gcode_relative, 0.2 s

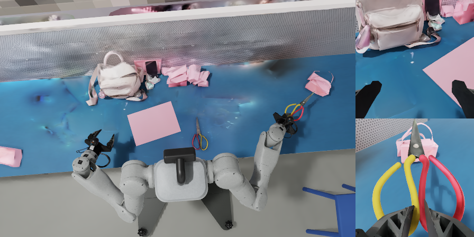R 282 -650 146, 53 -68 -51, -79 -61 0, 15. L 257 396 172, 75 -33 -57, -40 -92 1, 82. Camera -6 -7 1615, 21 0 -98, -8 -100 -2

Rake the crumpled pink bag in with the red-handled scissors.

T1 G91 G1 X-0.4 Y-0.9 Z0.2 A0.0 B0.0 C0.0 S0.0
